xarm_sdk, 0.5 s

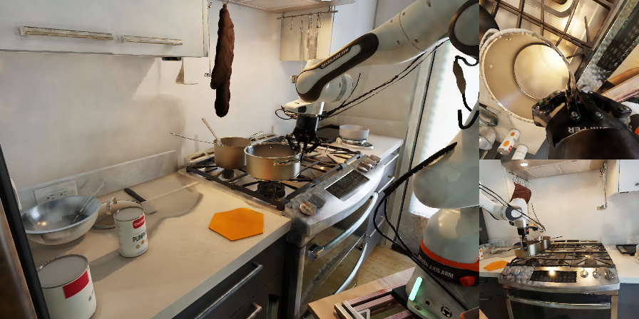R 469 142 153, 4 10 -99, -63 -77 -10, 9. Camera -367 687 481, 89 -33 -33, -34 -94 1
arm.set_servo_cartesian([469.2, 142.4, 152.5, -174.0, 1.7, -39.1])
arm.set_gripper_position(91)

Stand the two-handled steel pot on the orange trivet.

arm.set_servo_cartesian([423.3, 201.1, 178.8, -170.8, 0.2, -45.3])
arm.set_gripper_position(0)
